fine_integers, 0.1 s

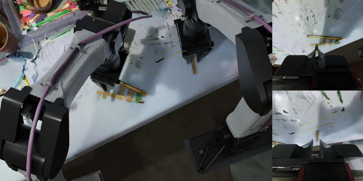R 244 -213 25, -2 0 -100, -19 -98 1, 25. L 240 31 44, -2 1 -100, -62 -78 0, 9. Camera -1 -1 853, 24 -4 -97, -33 -94 -4
24359,-21299,2522,31222,-2923,-374,2503,24041,3065,4362,-29602,10313,385,940

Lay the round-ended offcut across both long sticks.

24386,-21285,2521,31227,-2926,-346,2562,24838,1432,3599,-29688,10425,97,0
